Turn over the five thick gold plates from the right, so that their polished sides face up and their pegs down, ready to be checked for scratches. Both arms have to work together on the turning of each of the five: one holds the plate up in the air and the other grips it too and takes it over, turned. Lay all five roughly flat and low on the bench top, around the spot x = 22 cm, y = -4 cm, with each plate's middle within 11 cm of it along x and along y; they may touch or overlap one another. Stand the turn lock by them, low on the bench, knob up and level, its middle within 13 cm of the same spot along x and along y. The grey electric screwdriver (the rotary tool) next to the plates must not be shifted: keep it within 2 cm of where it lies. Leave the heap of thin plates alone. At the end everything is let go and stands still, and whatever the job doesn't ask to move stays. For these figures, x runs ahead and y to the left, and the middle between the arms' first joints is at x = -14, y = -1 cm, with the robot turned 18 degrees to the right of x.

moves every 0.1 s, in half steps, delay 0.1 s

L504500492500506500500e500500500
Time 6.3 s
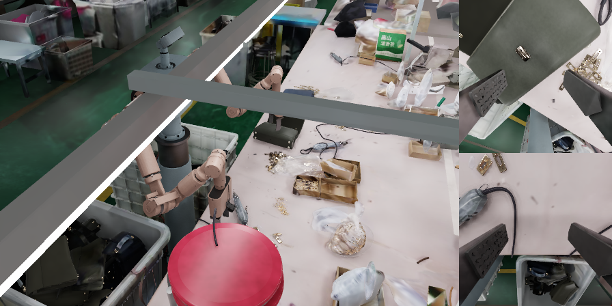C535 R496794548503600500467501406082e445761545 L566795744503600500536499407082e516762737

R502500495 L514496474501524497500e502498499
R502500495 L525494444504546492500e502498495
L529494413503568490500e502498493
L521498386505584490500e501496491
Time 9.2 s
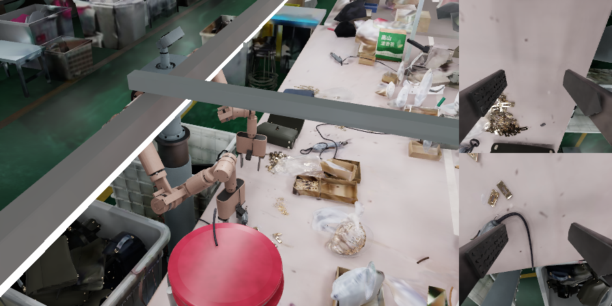C535 R510799550505600503438506421082e452760554 L529810665500600500405500530082e514759726

R590546544506558504500e559480581
R578548551501550508500e555476582
R563546556499542509500e549474578
R547538555496532508500e537476568
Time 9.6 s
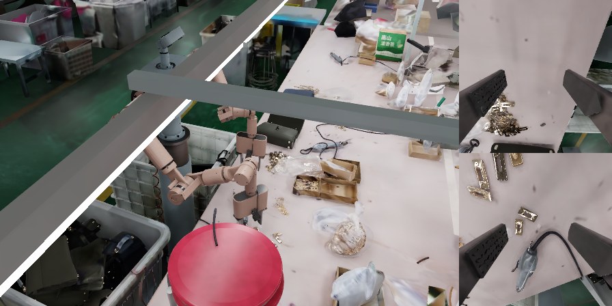C535 R527809559503600503411504454082e463756569 L529810665500600500405500530082e514759726

R531530546496522506500e528480554
R519516529497512503500e516488533
R507506514e507494513
R503500503
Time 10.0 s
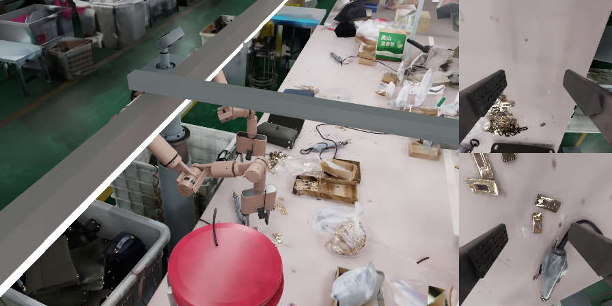C535 R533814567499600501405499468082e468753579 L529810665500600500405500530082e514759726

hold
hold
hold
hold
R500506500500500500460
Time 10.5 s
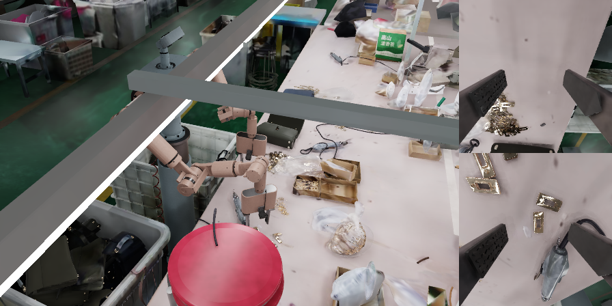C535 R533814567499600501405499468082e469753579 L529810665500600500405500530082e514759726

R500512500500500500460
R498514501500498500471
R497512499500498500482
R497512499502500499493
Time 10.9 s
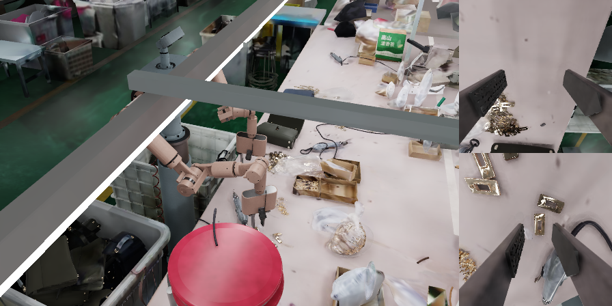C535 R534816567500600500405500468033e468753579 L529810665500600500405500530082e514759726

R499512498
R499510498
R500508500500498500500
R500508500
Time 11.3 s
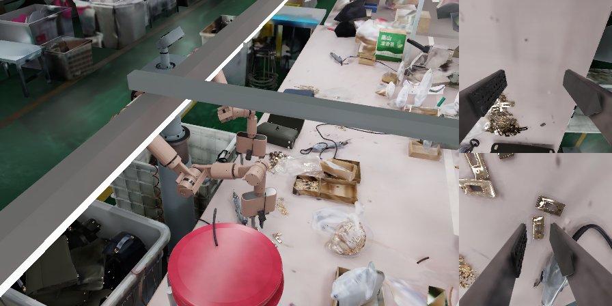C535 R533818566500600500405500468030e468754579 L529810665500600500405500530082e514759726

R498508501
R498506501
R500506500
R500506500500498500500
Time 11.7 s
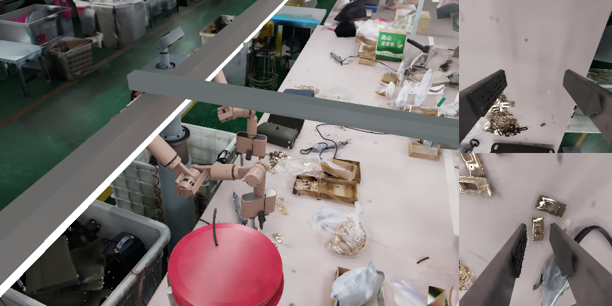C535 R533819566500600500405500467030e467755579 L529810665500600500405500530082e514759726

R500504500
R500504500
R500506500
R498506501
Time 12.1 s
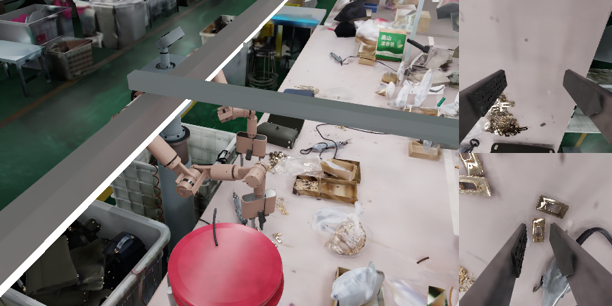C535 R533820566500600500406500467030e467755579 L529810665500600500405500530082e514759726

R498506501
R500504500
R500504500
R500506500
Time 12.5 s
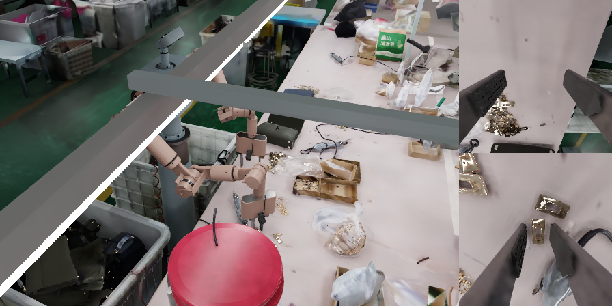C535 R533821566500600500406500467030e467755579 L529810665500600500405500530082e514759726

R500506500
hold
hold
hold
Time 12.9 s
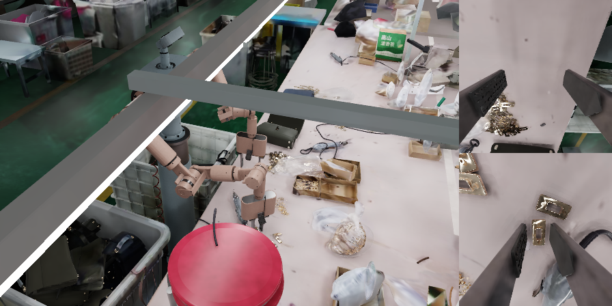C535 R533822566500600500406500467029e467755579 L529810665500600500405500530082e514759726

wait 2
R498500501500500500481 L500500500500500500470
R500500500500500500481 L500500500501500502470
R499500498500500500492 L500500500501500502489
R500500500500500500494
